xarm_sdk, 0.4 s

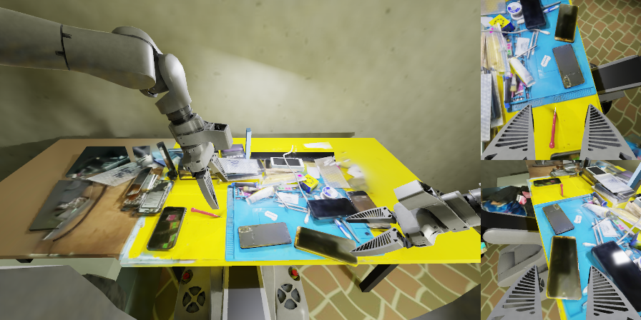R 57 -303 91, 22 61 -76, 94 -34 0, 92. L 171 68 152, -7 -31 -95, -98 20 0, 101. Base. Camera -231 24 575, 79 -3 -61, -3 -100 1
right.set_servo_cartesian([57.0, -302.7, 90.6, -179.9, -40.2, 70.0])
right.set_gripper_position(655)
left.set_servo_cartesian([170.8, 67.6, 151.9, 179.7, -18.3, -101.6])
left.set_gripper_position(713)
base.move(0.0, 0.0, 0.0)

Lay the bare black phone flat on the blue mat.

finish()
